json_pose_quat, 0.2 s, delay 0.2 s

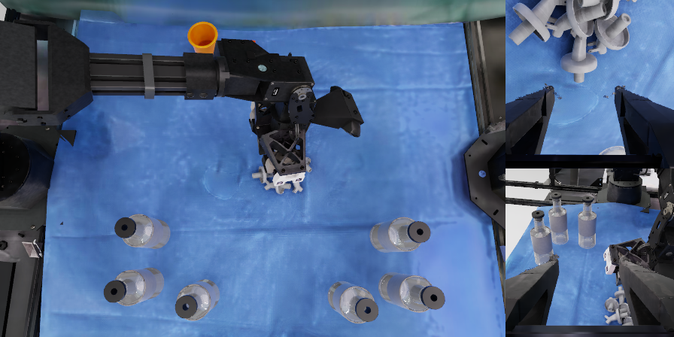R -40 -233 336, -13 98 -14, 99 14 1, 42. L 19 1 75, -27 16 -95, -94 -25 22, 42. Camera -142 5 680, 24 4 -97, 1 -100 -4
{"right": {"position": [-0.040, -0.233, 0.336], "rotation": [0.490, -0.494, -0.572, -0.434], "gripper": 0.042}, "left": {"position": [0.019, 0.001, 0.075], "rotation": [0.019, 0.776, -0.610, -0.156], "gripper": 0.042}}

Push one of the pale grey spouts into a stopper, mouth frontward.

{"right": {"position": [-0.040, -0.233, 0.335], "rotation": [0.490, -0.494, -0.573, -0.434], "gripper": 0.043}, "left": {"position": [0.015, 0.007, 0.042], "rotation": [0.031, 0.770, -0.612, -0.175], "gripper": 0.043}}
